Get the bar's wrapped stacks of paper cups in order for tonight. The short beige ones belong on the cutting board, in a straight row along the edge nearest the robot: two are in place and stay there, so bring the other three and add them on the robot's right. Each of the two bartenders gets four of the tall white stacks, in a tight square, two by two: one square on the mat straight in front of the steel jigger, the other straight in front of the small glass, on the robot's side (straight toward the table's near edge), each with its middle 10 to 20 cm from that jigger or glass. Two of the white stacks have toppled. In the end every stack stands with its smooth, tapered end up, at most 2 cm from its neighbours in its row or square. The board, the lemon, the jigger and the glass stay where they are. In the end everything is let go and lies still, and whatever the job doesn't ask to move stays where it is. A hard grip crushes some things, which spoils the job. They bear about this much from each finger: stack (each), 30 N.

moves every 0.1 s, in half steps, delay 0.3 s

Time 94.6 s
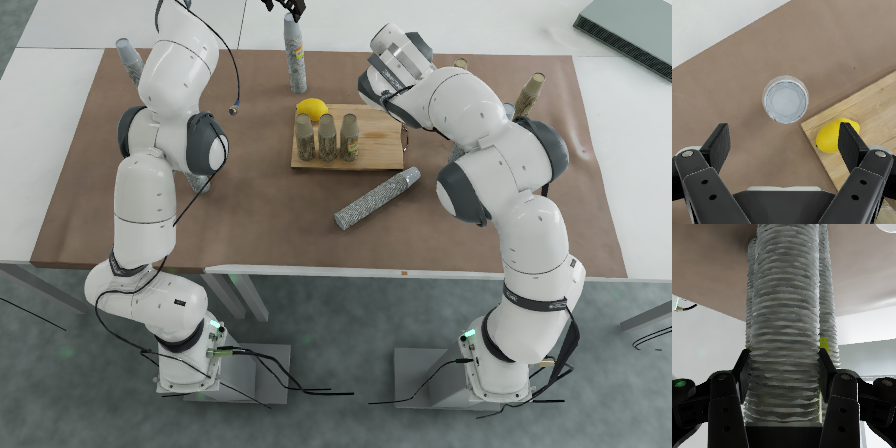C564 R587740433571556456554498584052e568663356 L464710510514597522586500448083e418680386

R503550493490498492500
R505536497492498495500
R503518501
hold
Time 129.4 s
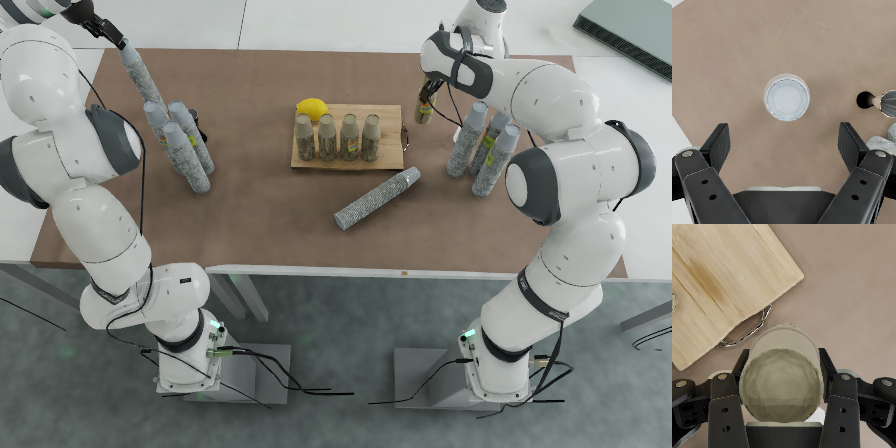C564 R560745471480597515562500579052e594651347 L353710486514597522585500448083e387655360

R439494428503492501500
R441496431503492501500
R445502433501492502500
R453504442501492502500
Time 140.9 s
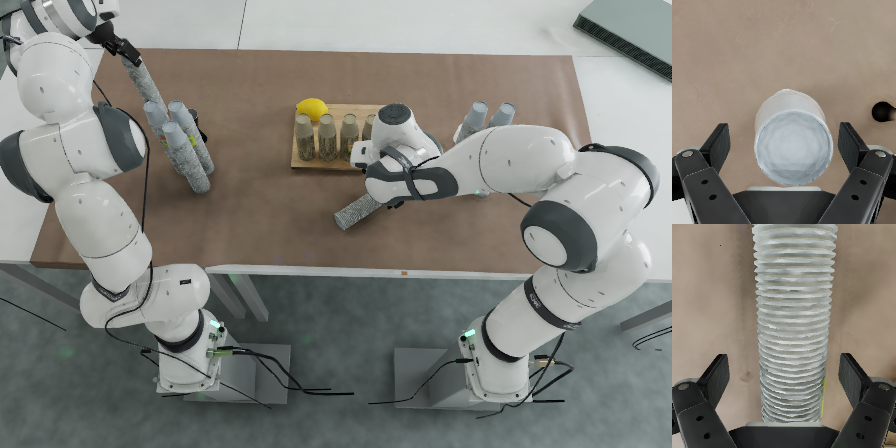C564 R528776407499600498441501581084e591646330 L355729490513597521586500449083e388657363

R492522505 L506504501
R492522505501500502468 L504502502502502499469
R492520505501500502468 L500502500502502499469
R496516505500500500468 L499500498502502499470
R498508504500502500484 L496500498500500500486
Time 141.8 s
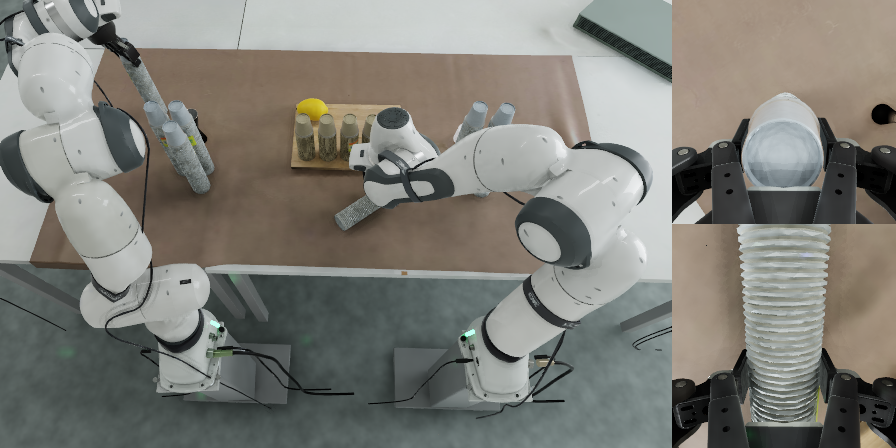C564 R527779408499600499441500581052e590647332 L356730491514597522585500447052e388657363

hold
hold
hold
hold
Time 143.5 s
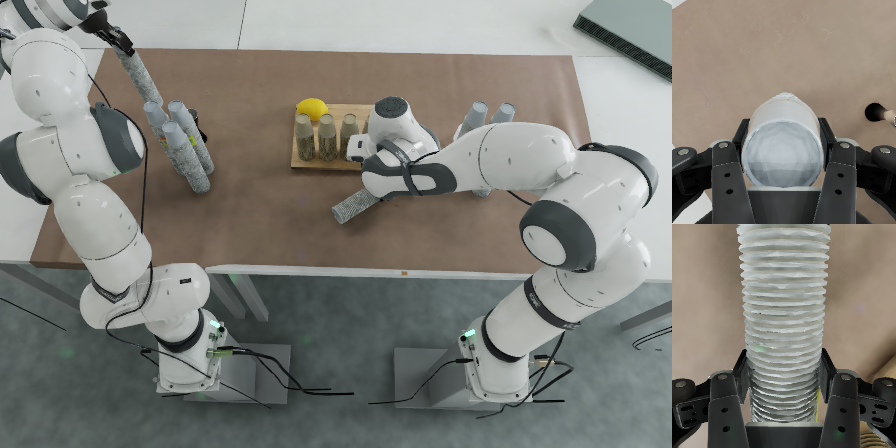C564 R526773409499600499442501582052e591646330 L356721490514596523585500447052e387657362

R507488493 L500498504
R506500494 L500502504
R504508495 L500504504
R503510498 L500504504
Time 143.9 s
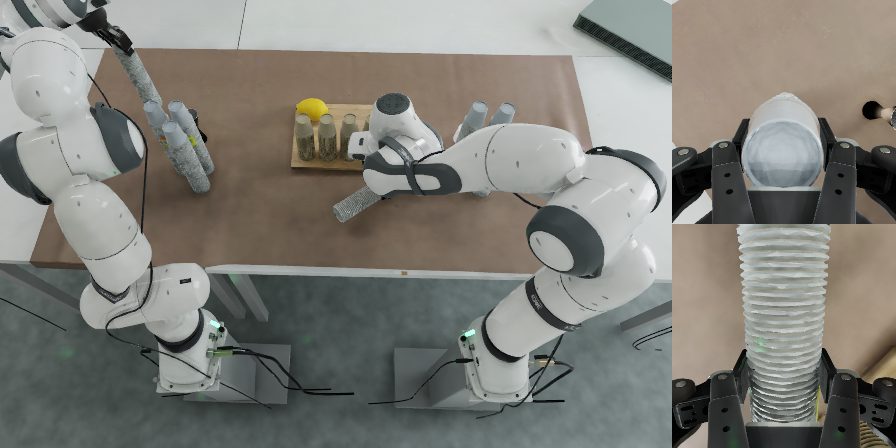C564 R526769409499600499442500582052e593646328 L356719490514597522585500448052e387657362

R498506501 L500504504
R496504505 L500502504
R494502506
R496502505
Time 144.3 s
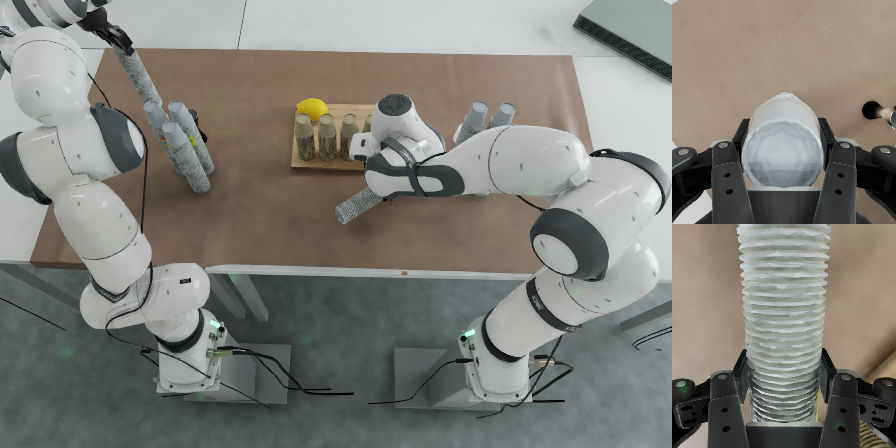C564 R528769407499600498442501582052e594645327 L356719490513597522585500448052e387657362

R496502505
R498502504
R499504503
R498504501
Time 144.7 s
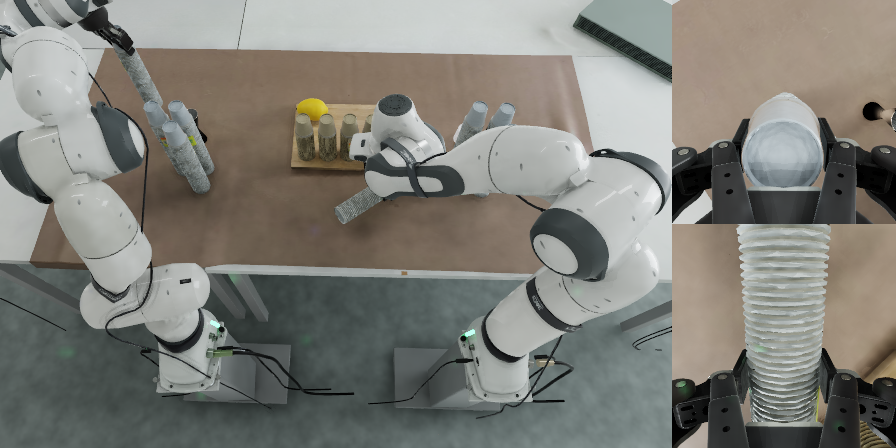C564 R527769408499600499442500581052e594645327 L356720491513597522585500448052e387657363

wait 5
R518486505509500487500 L503500472
R536470508517500475500 L504498447
R552456507525504465500 L509496418
R558442501529508460500 L516494392502502499500
R547442498524508470500 L517492401
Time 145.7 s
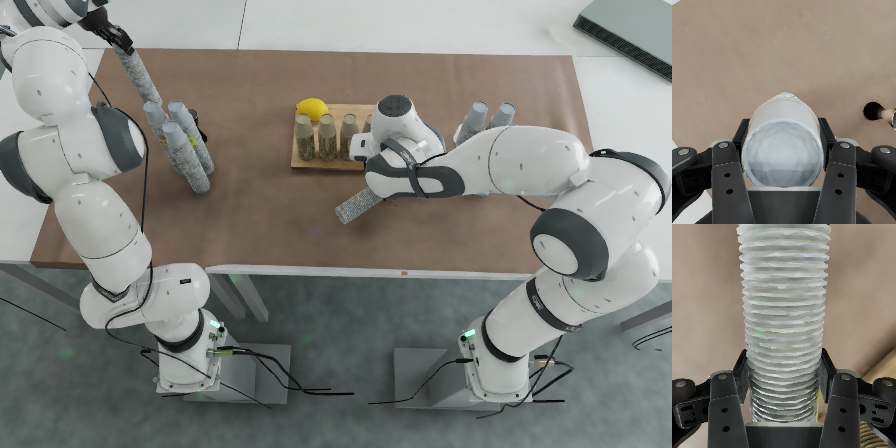C564 R528769408501600501440500580052e594645327 L356720490513597522585500448052e388657362

R549438499524508470500 L520492394504506500500
R558438501526508467500 L519498390504508500500
R553446501522508471500 L517502408506508501500
R555444500525508469500 L517504401506510501500
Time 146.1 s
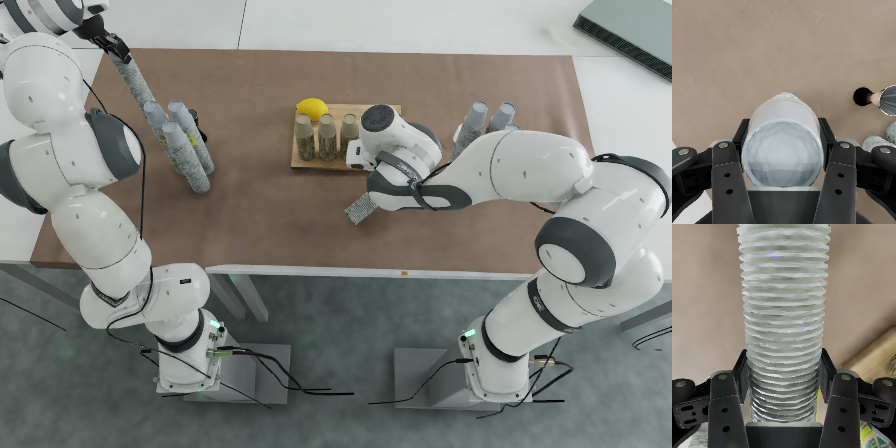C564 R534765409518598512440501580052e595645324 L356719481514597520586499449052e389653355

R559442500529508467500 L518504395506510501500
R553446501525508472500 L517504408506510501500
R556444498527508471500 L516504404508512502500
R564442497530506469500 L517504397508512502500
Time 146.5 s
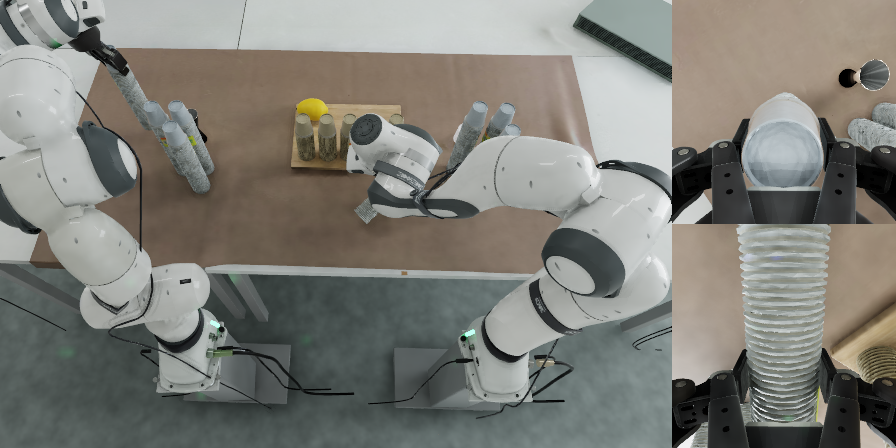C564 R541760410533592521441502581052e596645321 L357718469514597519585498448052e391649344

R558448498528506473500 L515504409507512503500
R562446496529506472500 L518504403507514503500
R569444496532504468500 L519504397507516503500
R563448498528504473500 L518506410508514502500
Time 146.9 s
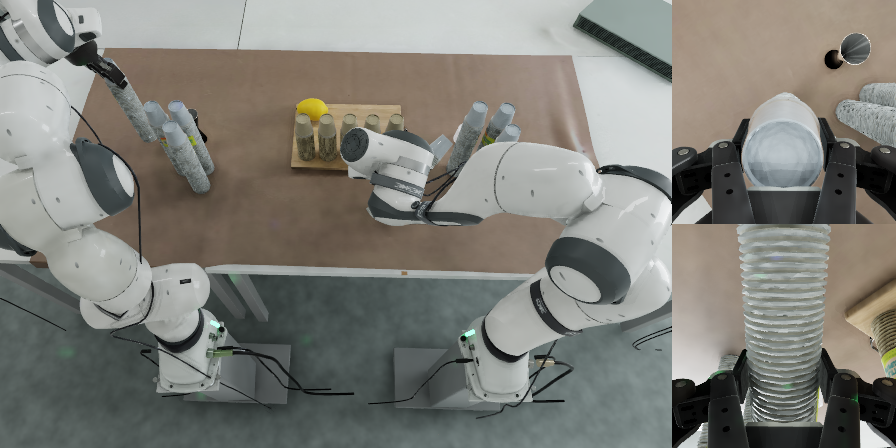C564 R548755410547583530442503581052e596644318 L358718458515597519584497446052e393646334

R564448499529502472500 L523506402507514500500
R569446503532500468500 L527506394506516501500
R562450503530500473500 L525506410507516503500
R563450505532498472500 L536506405506518501500
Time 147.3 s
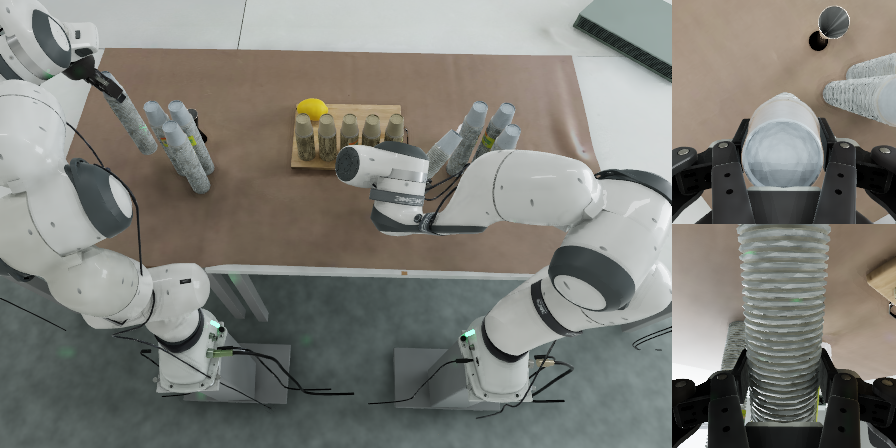C564 R555751410558572538442504582052e596644317 L360718447516597519582498442052e395645324

R568446509533496469500 L545506400506518501500
R560450509529498474500 L541506412506516501500
R563450512532496472500 L557508415506518501500
R566446517535492470500 L573508422507520503500
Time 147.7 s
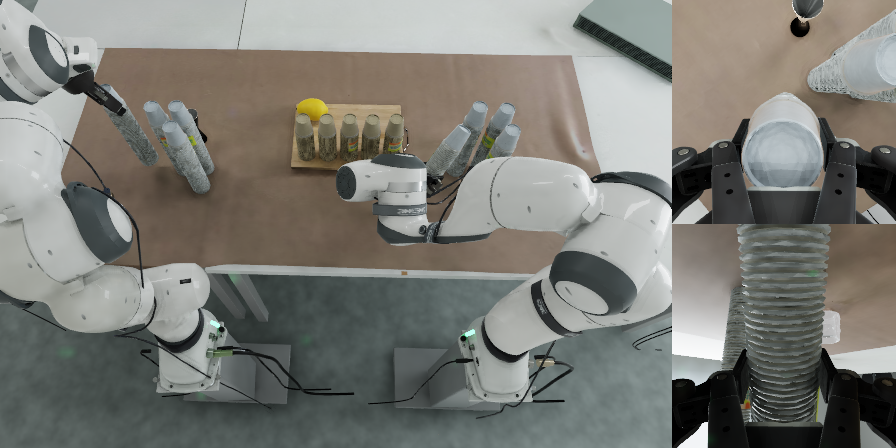C564 R562747411567558546441504581052e596644316 L363717437517597519579498438052e397646314

R556452514531494475500 L568510435505518504500
R560454516533492474500 L574516445505516504500
R566452522537490469500 L578520452505516504500
R573458529542488466500 L577532460504514502500
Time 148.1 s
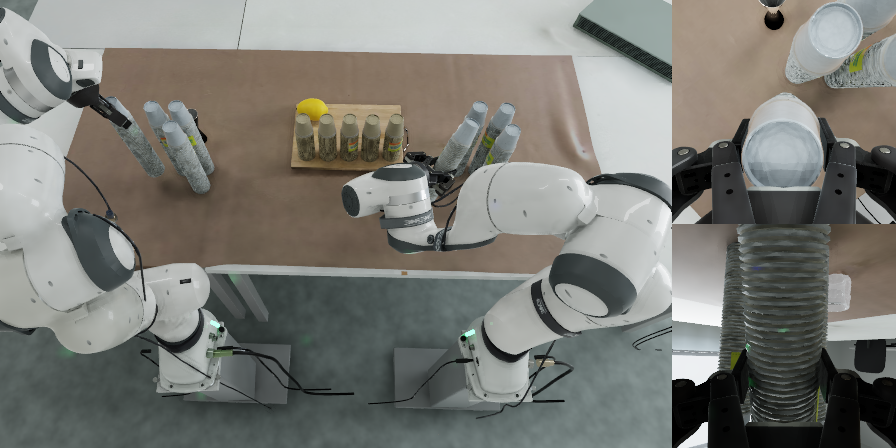C564 R570744413573542554439504579052e595644315 L369717428519597518575497434052e399647304

R571470528540486467500 L568536468506512501500
R552482521533490474500 L550532475506508501500
R532498517526492481500 L536532482507504500500
R517508515522494486500 L526528485507502500500
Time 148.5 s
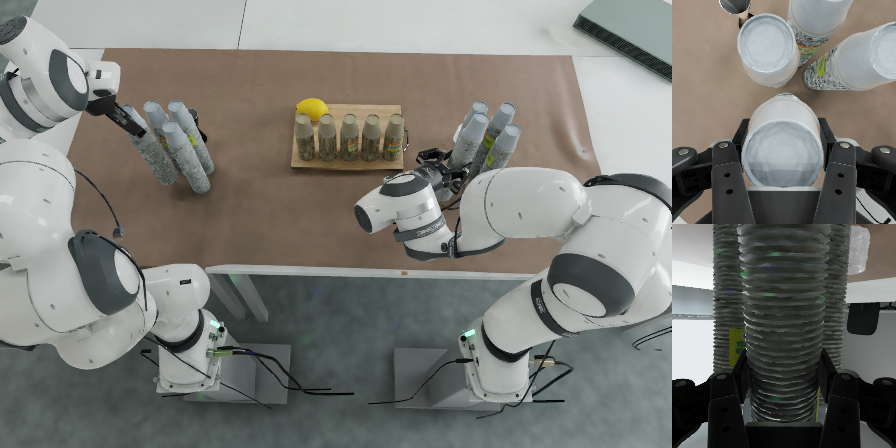C564 R580740417575522563435503576052e595645315 L378720423519597516571498429052e401649298

R509512518520494490500 L523526488507502500500
R506512517518494491500 L521524489509502499500
R504504514516496495500 L521518489509502499500
R499500510514498496500 L520516490509502499500
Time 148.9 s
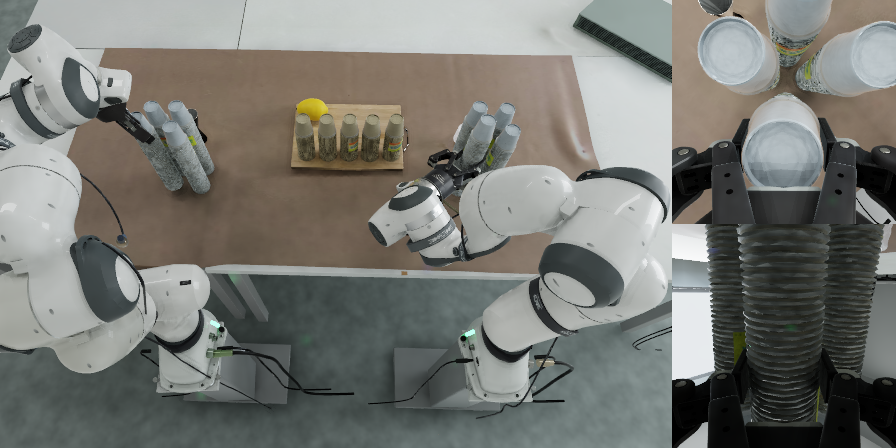C564 R587741419574509567433503574052e593645319 L381723422519597515569497428052e401649297

R495498508513498499500 L520516490509502499500
R494498509512498500500 L520516490509502499500
R492500510512498500500 L520518490509502499500
R493500512512498500500 L520518490509502499500
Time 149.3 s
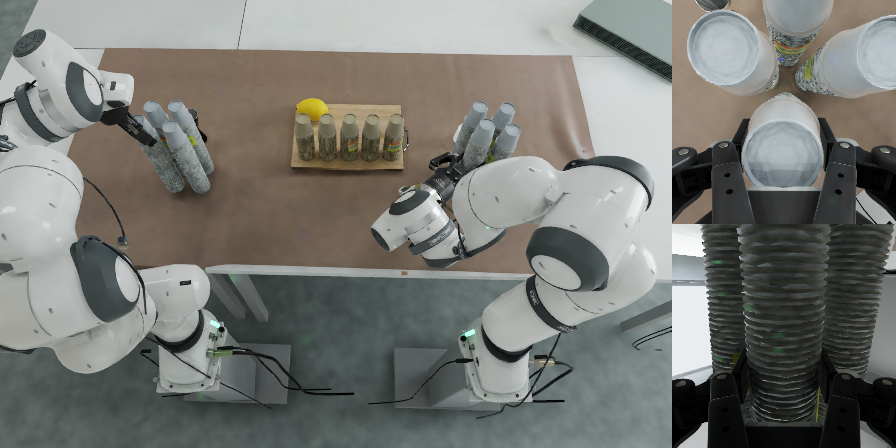C564 R588745420573505568432504573052e590646324 L382726422519597515569497428052e401649297

R493496512512498500500 L520514490509502499500
R493490512512498500500 L520510490509502499500
R493488512512498500500 L520508490509502499500
R493488512512498500500 L520506490509502499500
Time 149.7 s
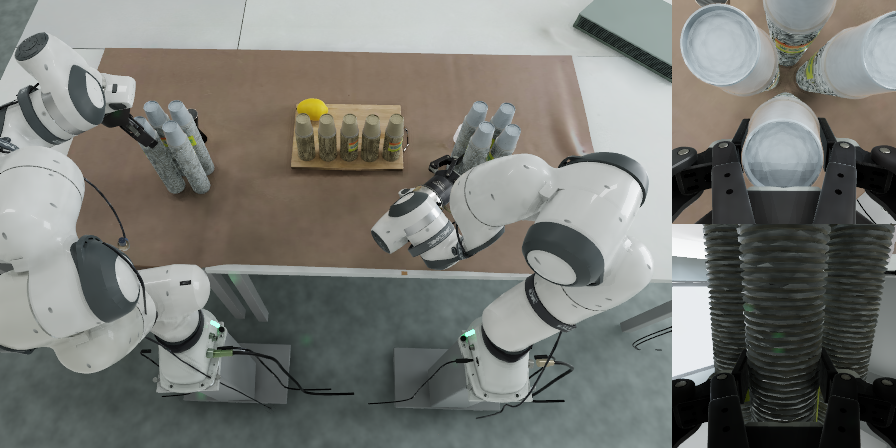C564 R588747419573505568432504573052e589646326 L382727422519597515570498428052e401649297

R493488512512498500500 L518504488506502498500
R493488512512498500500 L514502489
R492490510509498499500 L507500493
R493492507
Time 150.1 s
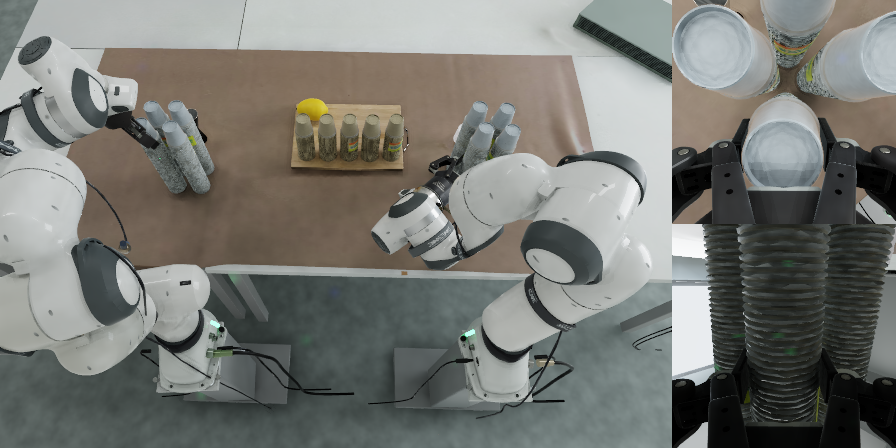C564 R588747419573504568432503573052e588646327 L383728422518597517570499428052e402650295

R494494506
R498496504 L498502504
L496502505
L496502505
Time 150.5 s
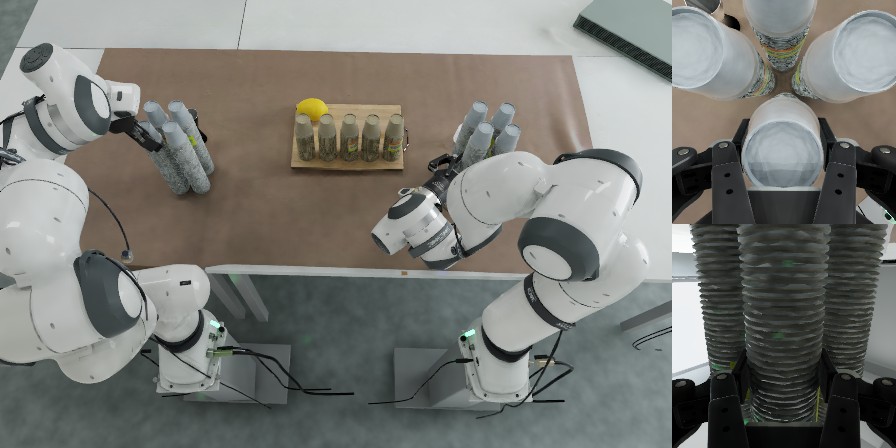C564 R588746420572501569431501572052e588646328 L384728420519596519569500428052e402651292

L496502505
L496502505
L496502505
L496502505
L496502505
L496502505
L496500505
L498498504
L498496504
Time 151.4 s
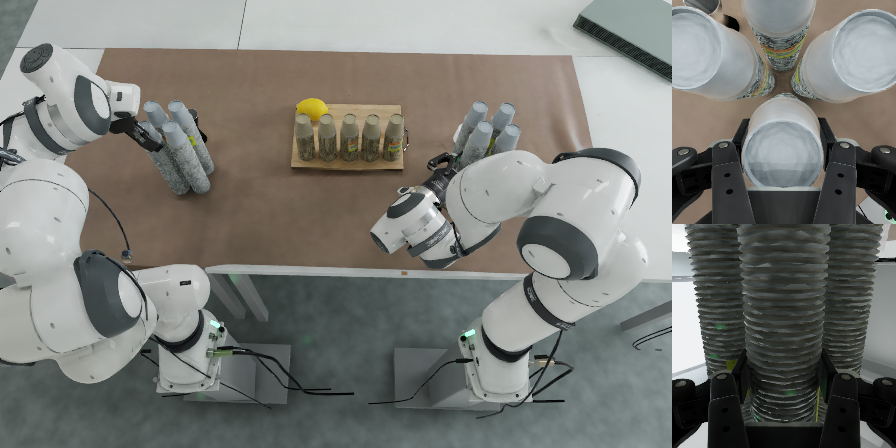C564 R587746421572501569431500572052e587646328 L384729420519596518569500428052e402651292

L499496503
hold
hold
hold
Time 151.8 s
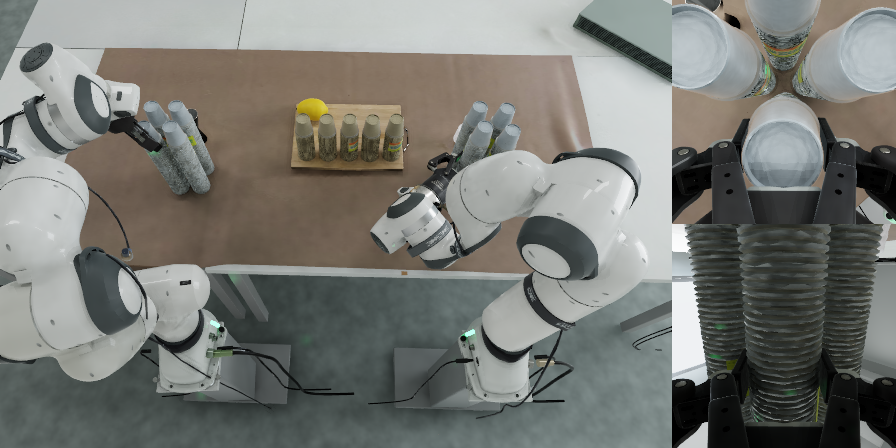C564 R587746421572501569431500572052e587646328 L384729421519596518569500428052e402650293

hold
R500500500498500501512 L501500497500500500511
R500500500498500501512 L501500497500500500511
R486496485498500501512 L498480494500500500511
R472492471 L493462490
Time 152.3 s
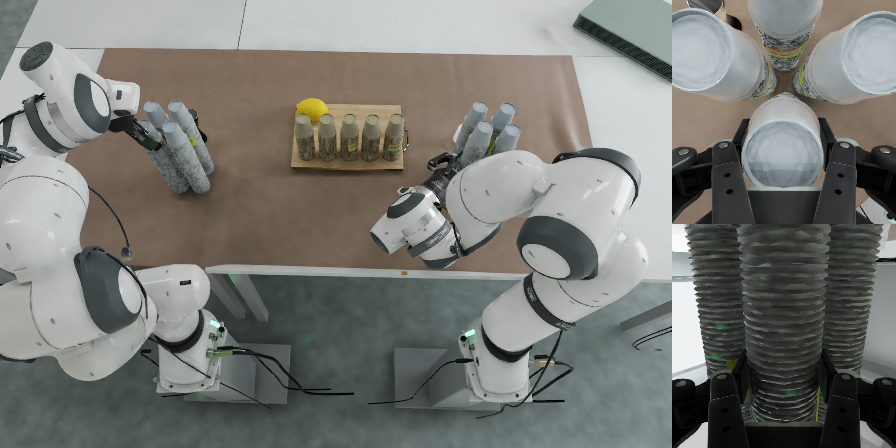C564 R587746421572501569431500572052e587646328 L384728421519596518569500428052e402650293

R455486455 L491440487
R445482440 L488426482
R439478432 L488420477
R441476434 L486424475
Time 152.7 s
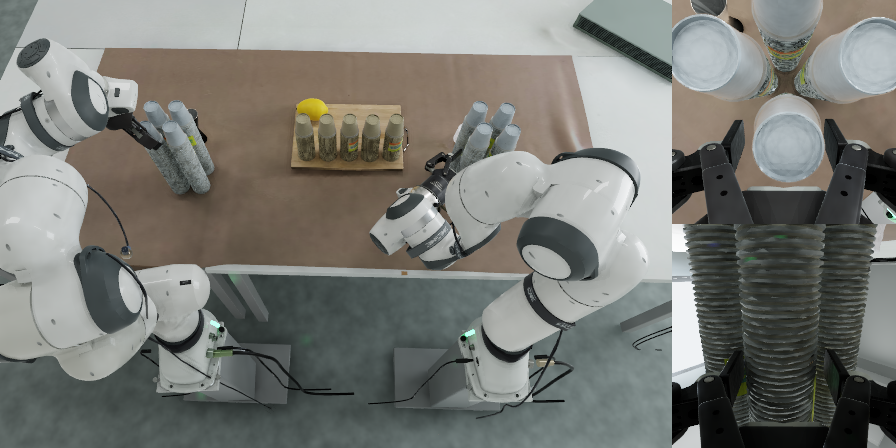C564 R586746420572501570430500572064e587646328 L383726421519596519569500428063e403650293

R448476438498506501500 L487432473
R460480449497506502500 L488446474
R469484456496506500519 L488458474499500503520
R475486461496506500519 L488466474499498503520
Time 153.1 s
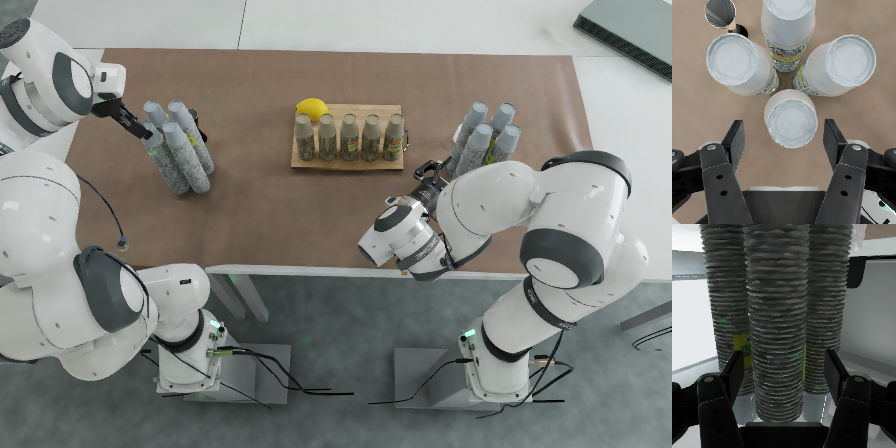C564 R577744413571500571429499571064e586646326 L382715421520596518568500427063e403650293

R479488464496506500519 L488472474499498503519
R479490464496506500506 L488476474499498503506
R482490464496506500500 L488478474
R482492464496506500500 L488480474
